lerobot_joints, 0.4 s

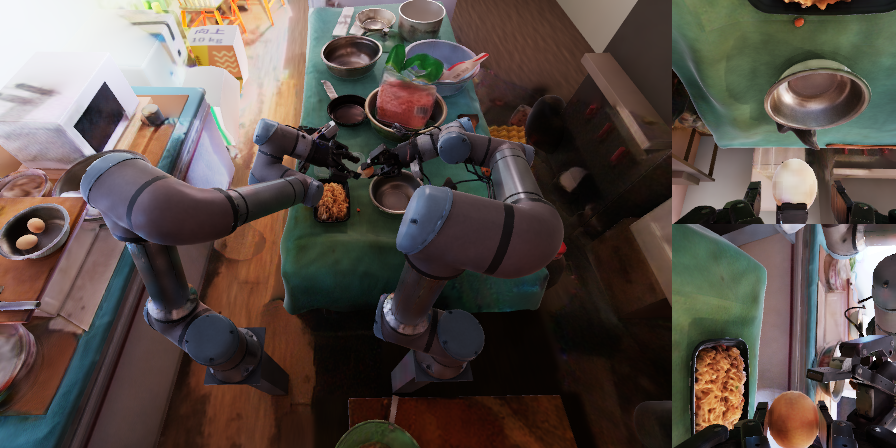R joints 71 -85 109 -84 -35 -34, 498 -106 612, 1 87 -50, 0 50 87, 42. L joints 59 -73 112 -170 -137 40, 499 -74 624, 0 -86 -50, 100 0 0, 60. Camera -194 -15 1405, 53 1 -85, -1 -100 -2
{"right_j1.pos": 71.0, "right_j2.pos": -85.1, "right_j3.pos": 109.2, "right_j4.pos": -84.1, "right_j5.pos": -35.2, "right_j6.pos": -34.2, "right_grip.pos": 48, "left_j1.pos": 58.7, "left_j2.pos": -73.0, "left_j3.pos": 111.9, "left_j4.pos": -170.3, "left_j5.pos": -137.3, "left_j6.pos": 40.5, "left_grip.pos": 68}

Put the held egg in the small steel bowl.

{"right_j1.pos": 71.0, "right_j2.pos": -85.1, "right_j3.pos": 109.2, "right_j4.pos": -84.1, "right_j5.pos": -35.2, "right_j6.pos": -34.2, "right_grip.pos": 28, "left_j1.pos": 56.4, "left_j2.pos": -70.5, "left_j3.pos": 111.3, "left_j4.pos": -174.0, "left_j5.pos": -135.8, "left_j6.pos": 38.0, "left_grip.pos": 68}
